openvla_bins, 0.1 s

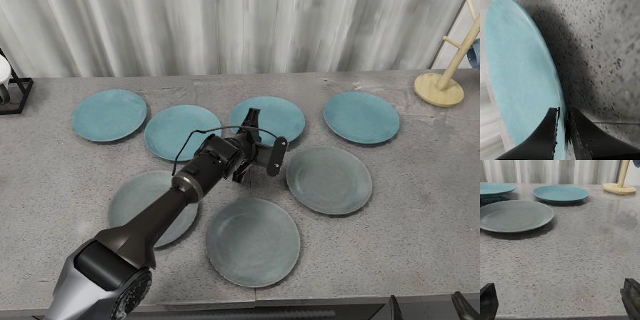R 295 224 565, 1 -65 76, 100 -2 -4, 98. L 31 -38 826, 31 -16 94, -22 95 24, 4. Camera 657, 0 -62 -78

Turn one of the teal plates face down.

128 128 128 128 128 128 255 129 119 121 140 138 121 0
